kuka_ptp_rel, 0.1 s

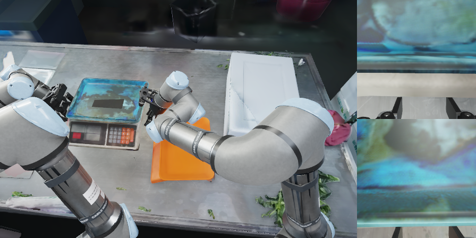R joints -48 -121 -94 -33 111 -40, 565 152 127, 3 50 -87, 100 -8 -1, 59. L joints -50 -120 -83 -89 69 138, 588 494 126, -4 -51 -86, -100 7 0, 58. Camera 2 -32 956, 56 4 -83, 3 -100 -3

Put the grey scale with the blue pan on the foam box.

R: PTP_REL {A1 -0.22, A2 0.14, A3 -0.03, A4 -0.18, A5 0.08, A6 -0.22}
R: GRIP(58.9)
L: PTP_REL {A1 -0.20, A2 0.11, A3 0.03, A4 -0.06, A5 -0.07, A6 -0.19}
L: GRIP(58.9)
